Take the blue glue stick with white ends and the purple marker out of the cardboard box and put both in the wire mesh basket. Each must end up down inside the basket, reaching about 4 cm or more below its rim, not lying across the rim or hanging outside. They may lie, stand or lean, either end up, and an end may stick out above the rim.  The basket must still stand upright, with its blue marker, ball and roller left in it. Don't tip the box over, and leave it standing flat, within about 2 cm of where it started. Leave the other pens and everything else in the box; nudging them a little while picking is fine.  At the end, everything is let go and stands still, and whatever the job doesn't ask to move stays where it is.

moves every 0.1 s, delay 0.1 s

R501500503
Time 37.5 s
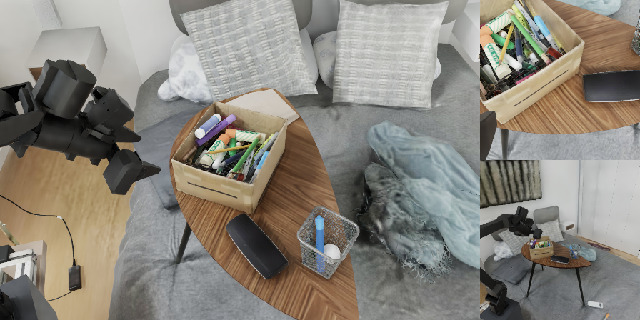C547 R456637377565567537551498414087

R506501510500497502500
R511501520500494504500
R517501530500492505500
R520505539500489507500
R522509546500488508500
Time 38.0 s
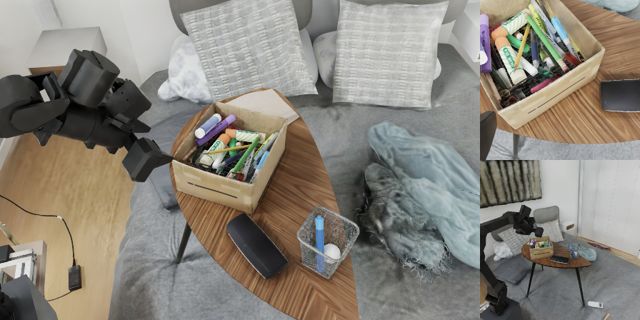C547 R461638386557570542558502418087

R523515551501487509500
R522521555501486510500
R521527556501485510500
R518532554501486510500
R514536552501487510500
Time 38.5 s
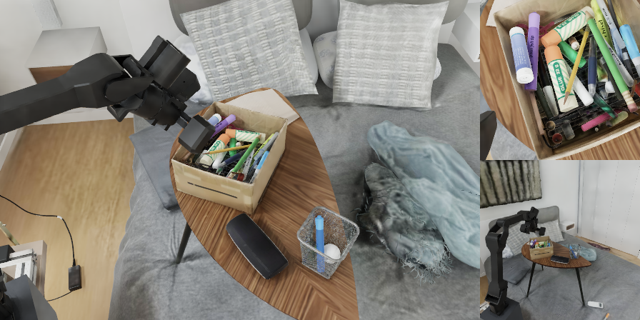C547 R472649412533578554573515434087

R511536547501489509500
R507534541502490508500
R504531532501491507500
R501524524501493505500
R500514514501496503500
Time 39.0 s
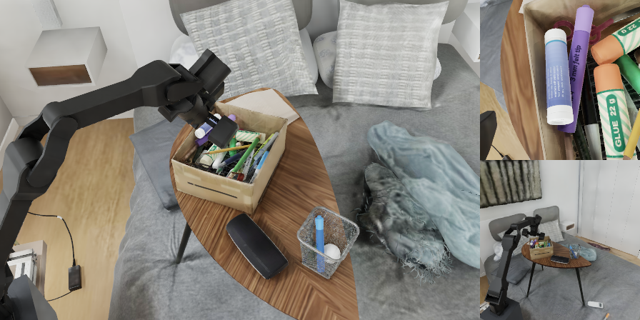C547 R475667432510580559581528448087

R500505506
hold
hold
hold
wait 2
R501504501499500500460
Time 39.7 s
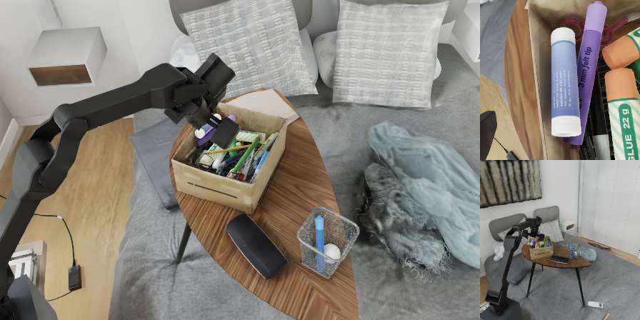C547 R475670435507580560581530450087

R500507503499499500460
R500508504499499500460
R500509503499499501479
R500506502
R500505502
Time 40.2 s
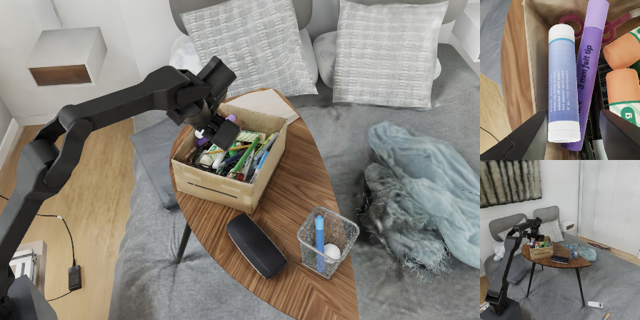C547 R475673436507581559582530450030

R500506502
R500506503
R500506502
R500505502
R500506501499499500500
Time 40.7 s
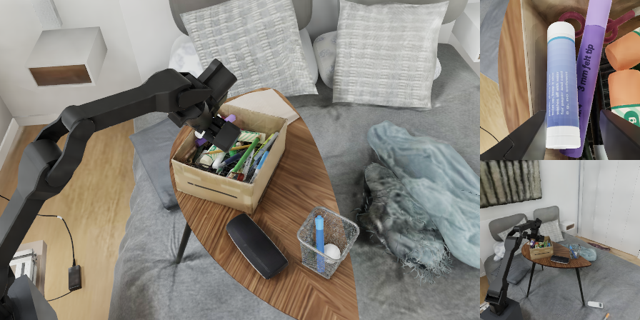C547 R475675437506581559582530451030

R500506501
R500505501
R499505500
R499505500
R499504500
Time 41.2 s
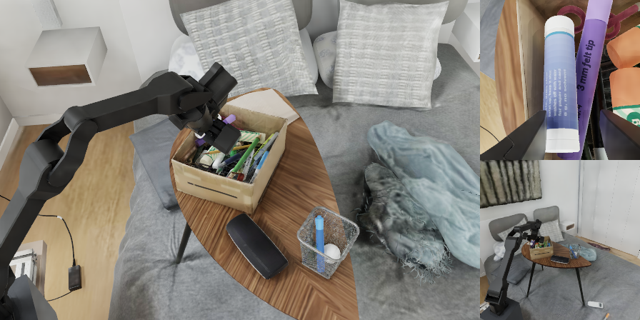C547 R475677437506581559582530451030

R498504500
R498505500
R498506500
R498505500
R500504499
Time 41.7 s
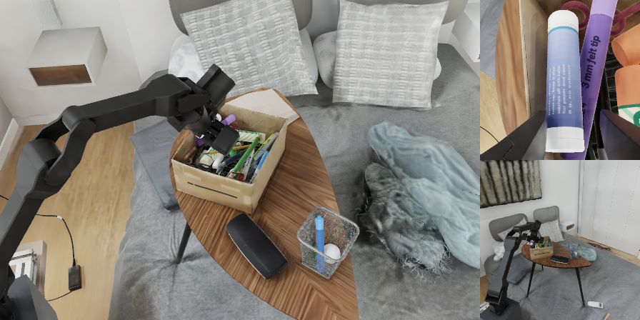C547 R474678438506581559583529452030

R500502500
R500503500
R500502500
R500502500
R499502499
hold
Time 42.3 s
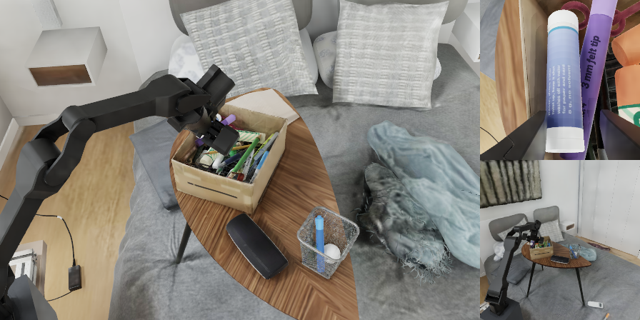C547 R474678438506581559583529452030

hold
hold
R499501501499500501495
R498500501499500501495
R498499501500500500490
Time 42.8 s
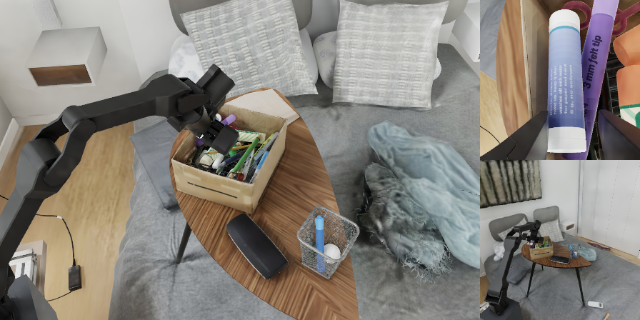C547 R474678438505581559582530452025

R498501501500500500490
R499500500500500500495
R500501500500500500491
R501494499501501499495
R500488500501501499495
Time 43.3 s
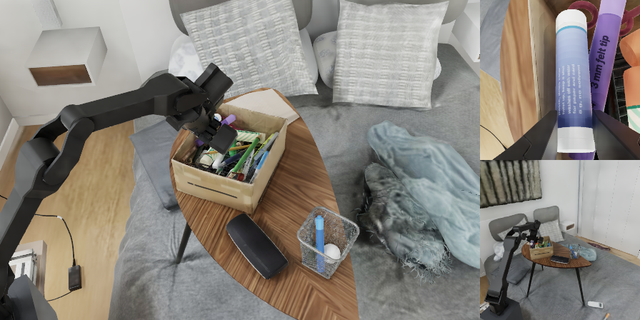C547 R473678438505580559583530452017

R500489500501500499492
R501485500502500498495
R501483500503500497495
R502481500503501497495
R501483500503500498505
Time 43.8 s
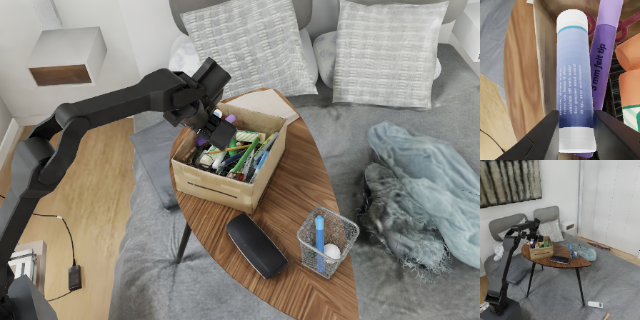C547 R474673438508580560583528451016

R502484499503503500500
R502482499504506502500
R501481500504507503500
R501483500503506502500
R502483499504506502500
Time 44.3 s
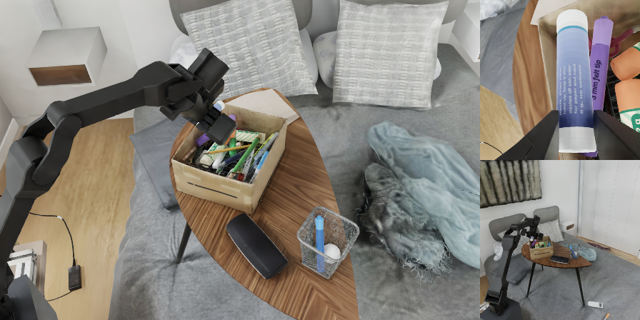C547 R474666438511577563578533446016

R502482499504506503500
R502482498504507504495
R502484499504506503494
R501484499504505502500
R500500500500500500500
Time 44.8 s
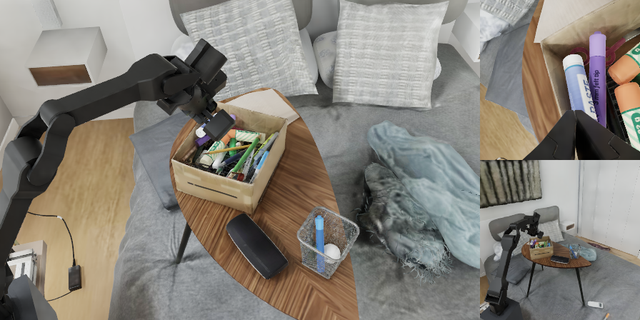C547 R475660437514575565570539440000

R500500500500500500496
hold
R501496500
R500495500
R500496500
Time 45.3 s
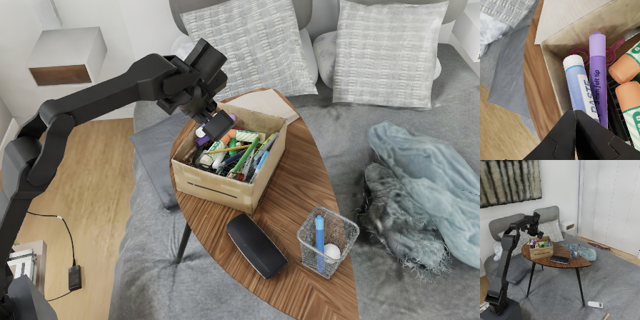C547 R475660437514575565568540439000

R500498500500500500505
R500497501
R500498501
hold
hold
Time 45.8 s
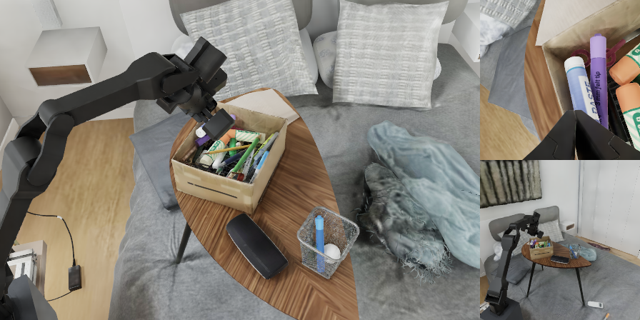C547 R475659437514574565569540439000

R501505501499498499530
R501511502499496498530
R501515502498495497521
R501514502498496498500
R501512503498495498500
R501513502497496498500
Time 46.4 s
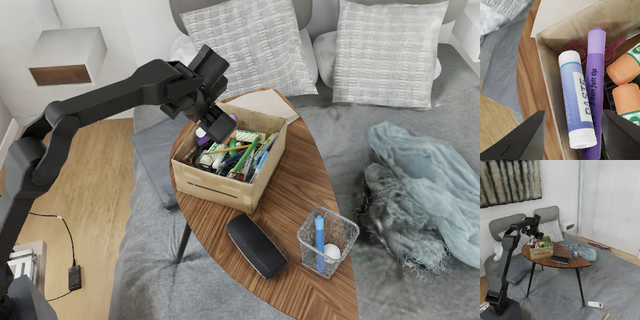C547 R476665438513576564574536443031

R501512503498496497500
R501511503498496498500
R501509501499497499500
R500507501499497499500
R501508501499497499500
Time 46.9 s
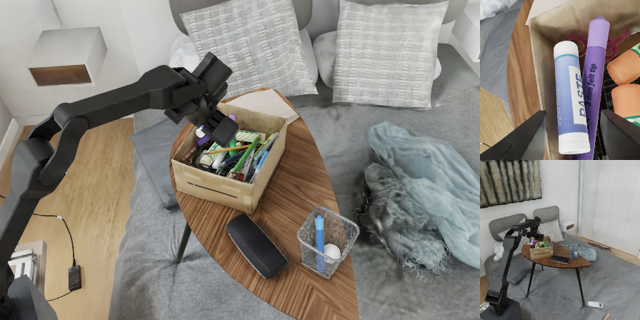C547 R476670439511577563579532447030

R500508503499497498500
R500507502498498499500
R501507501498498499500
R500505501
R500506501499498499500
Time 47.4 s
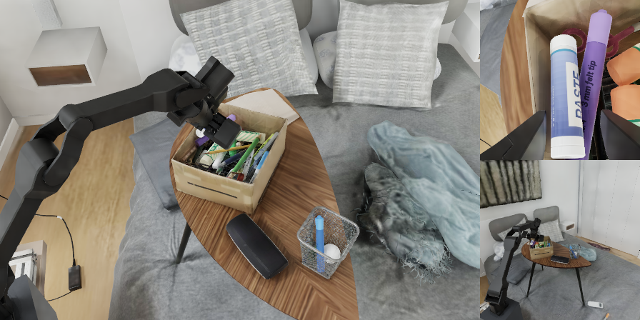C547 R476674439510578561582529450030

R500506501
R500503501500499500500
R499504501
R499503501
R499505500
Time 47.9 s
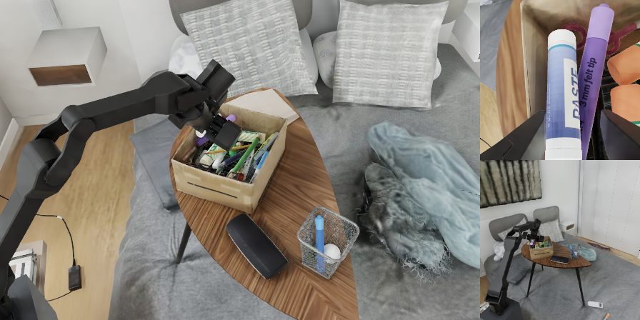C547 R476676439509579561583528451030

R499503500
R499503500
R499504500
R499504500
R498505501
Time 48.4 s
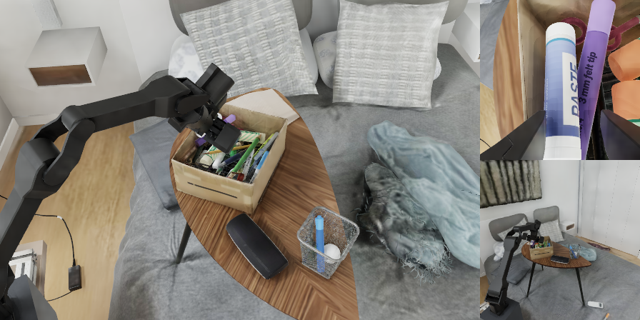C547 R476678439509578561583528451030

R498504501
R499503500
R500502499
hold
hold
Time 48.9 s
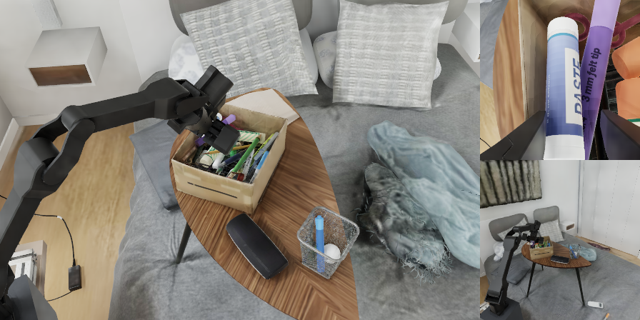C547 R475679440509579561583528452030

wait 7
R499500501500500500494
R499501501500500500494
R499500501500500500489
R500501500499500499489
R499499501500500500494
R500500500500500500491
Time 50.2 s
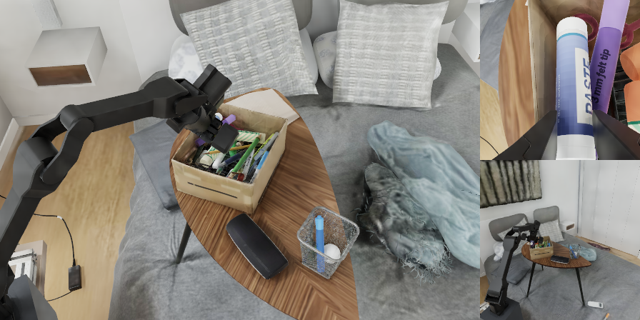C547 R474678440508578562583529453018

R501500499500500500494
R500501500500500500494
R501500500500500500504
hold
R501495500500500499500
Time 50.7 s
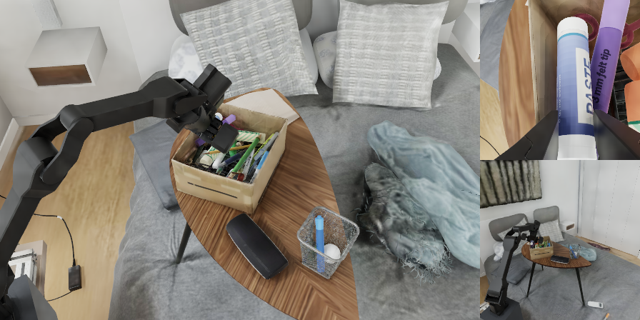C547 R474678440508578562583529453017

R501488499501501498500
R501487499
R499485500502500499500
R499483502503499498500
R499482501503499498500
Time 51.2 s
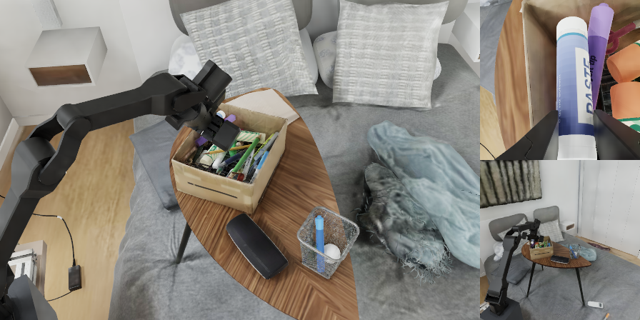C547 R476675439511578562583527451017

R499481501503500498500
R499488502
R499488502502502501500
R499485501503504503500
R499483500504506504500
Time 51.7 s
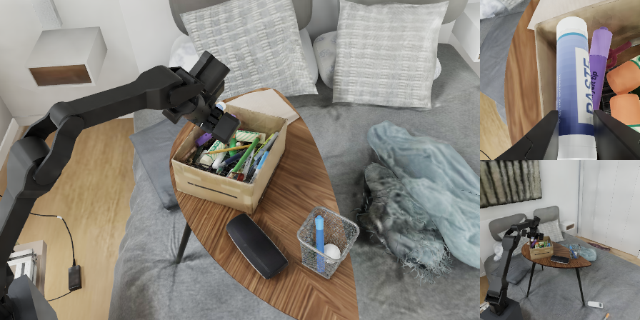C547 R476668439513576564582527450017

R499484501504505503500
R499485501504505503500
R500484501504505504500
R500482500504506504500
R500483500504505503500
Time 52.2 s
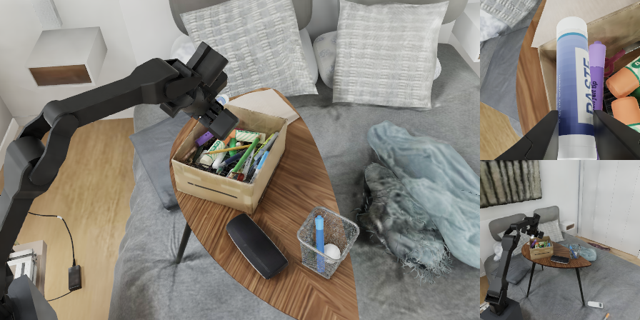C547 R477661439516573566574535443017

R499486500504505503500
R499484500504505504500
R499482500504505504500
R500484500504505503500
R499492501507518518500
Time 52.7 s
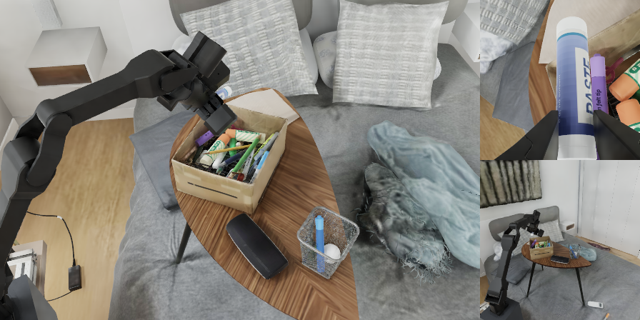C547 R478655438519571568566543438017

R498495502511532533500
R498497502513540541500
R498498502514540541500
R498498502513539541500
R498499501513540542500
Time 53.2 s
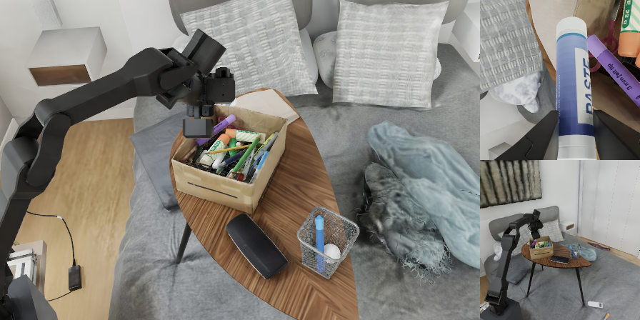C547 R478653438520570568490571430017

R498497501508524524500
R498499502503508508500
R498497502
R498497502
R498498502
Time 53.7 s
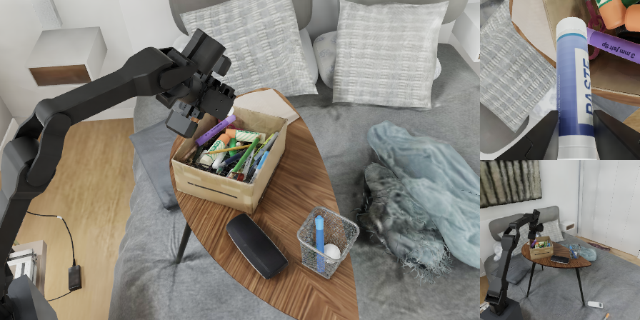C547 R478653438521571568451567444017

R498497502
R499498501
hold
hold
hold
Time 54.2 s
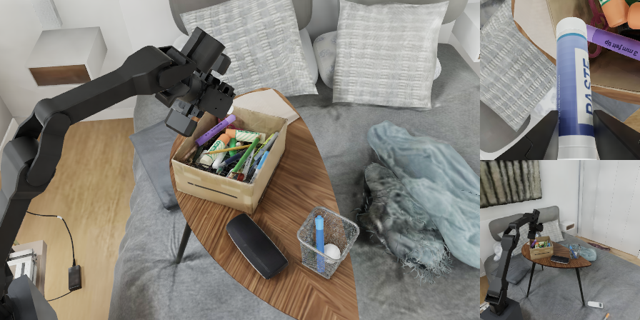C547 R478652438521570568452568445017

R502500498501501501500
R509500494501505502500
R518502487502511505500
R529500478504517507500
R536502471505521508500
R542502464506525509500
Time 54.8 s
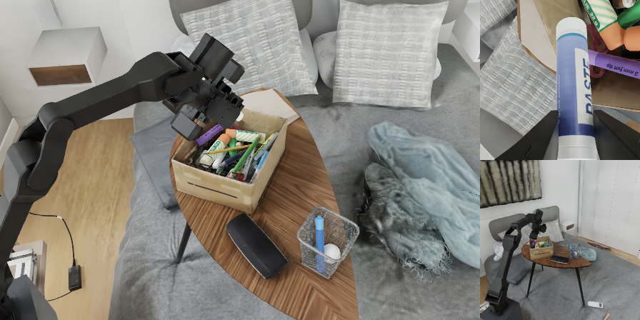C547 R486652432527569567438566457017

R545501458508529511500
R547500452510531511500
R548500446512533511500
R547501442513534511500
R544501438514534511500
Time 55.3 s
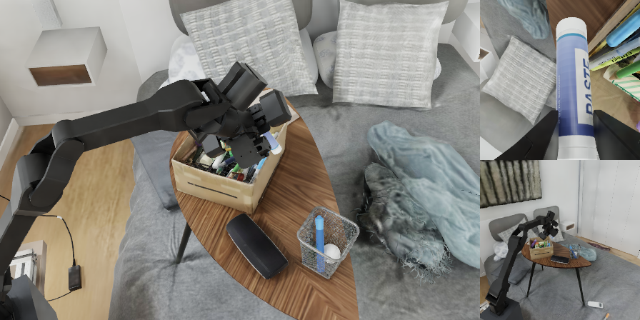C547 R510653409548566557417556506017

R540501437514533509500
R536500438515531508500
R531500440515529507500
R526500445514526506500
R521500451512523504500
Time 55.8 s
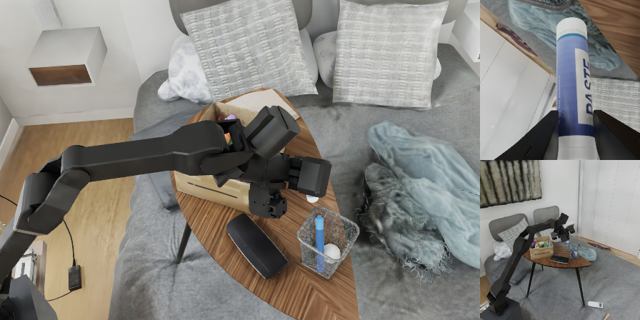C547 R528653378566563540429535561017

R516499460510518502500
R511501470508513502500
R506500482505508501500
R502500494502504501500
hold
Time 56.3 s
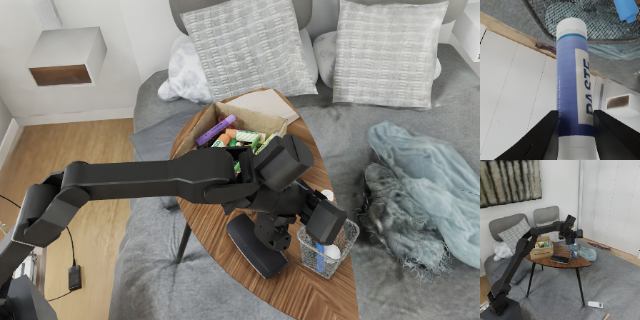C547 R535653362573561531446523581017

hold
hold
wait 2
R502507499499501501500
R503511500499503502500
R504514500499504503500
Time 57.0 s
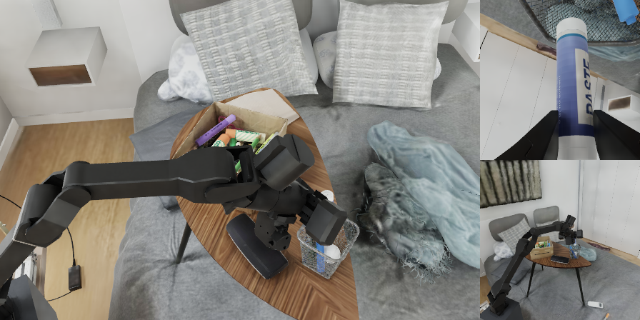C547 R535654362573562529447524582017

R504514500499505503500
R503513500500504503500
R503513500
R503514499
R503515498
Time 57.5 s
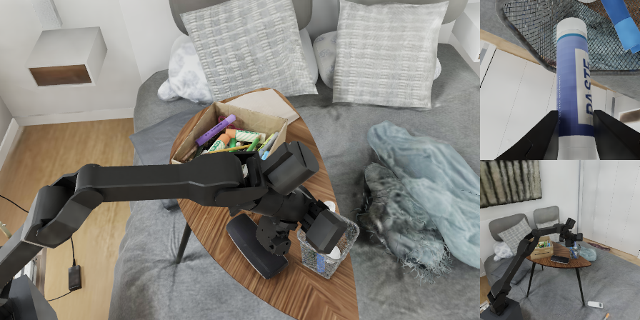C547 R536661362572565524451522585017

R503514498499500501500
R502512498
R502511498
R502510498
R502509499
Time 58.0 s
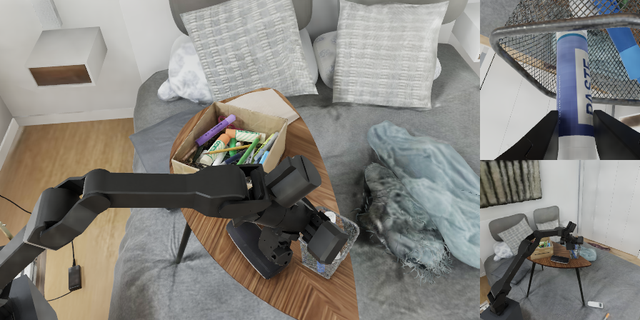C547 R538668361571566524451522584017

R502509499500500501500
R501508499
R501506498
R501506499
R501505499
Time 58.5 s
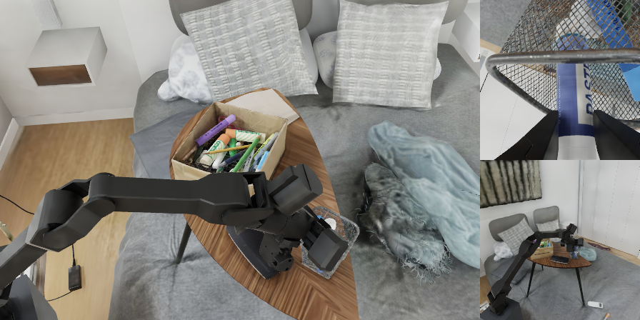C547 R538671360571567524451522584017

R501505500
R501506499
R501505500
R501505499500500501500
R501505500
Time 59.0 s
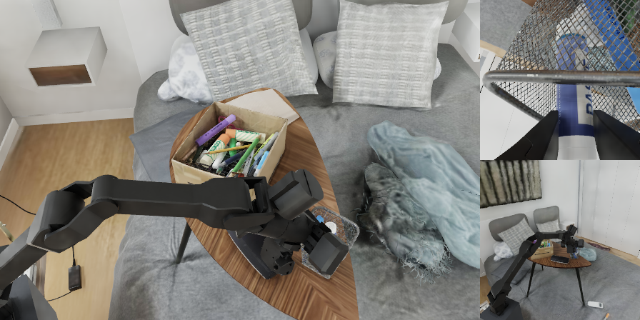C547 R539674359571567524451522584017

R501504500
R501504500
R501504500
R500505499
R500505500
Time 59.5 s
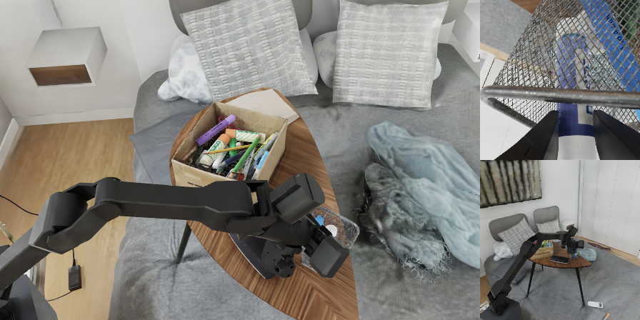C547 R539676359570567524451521585017

R501504500
hold
hold
hold
hold
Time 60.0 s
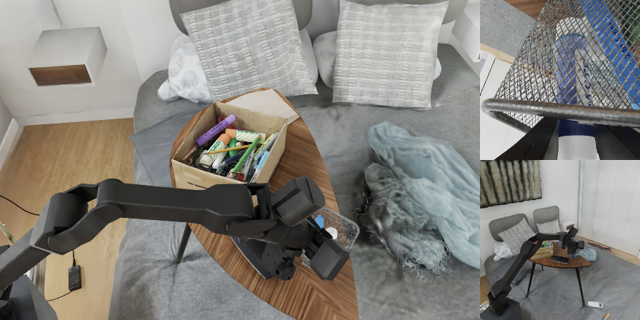C547 R539677359570567523451521585017

R499501500500500501515
R500500500500500501515
R500500499500500500511
hold
hold
hold
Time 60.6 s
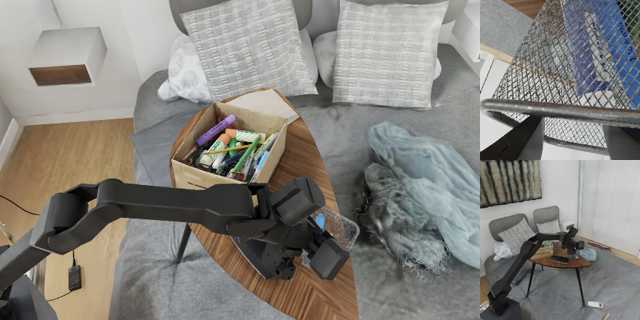C547 R539677359570567524451521585033

hold
R499494500
R498488499
R497485499
R498490499
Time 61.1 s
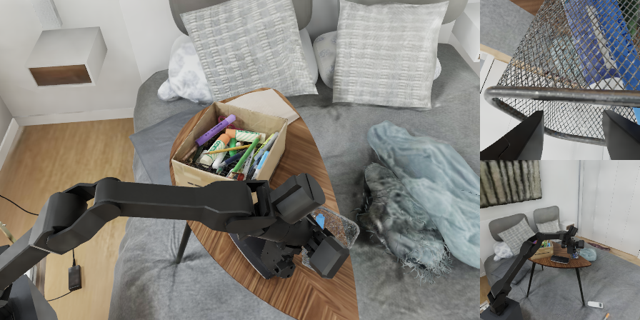C547 R539675359570568524451521585033

R498491500498498500500
R496489499496497499500
R495485498495496498500
R495485498495496498500
R495486498496496499500
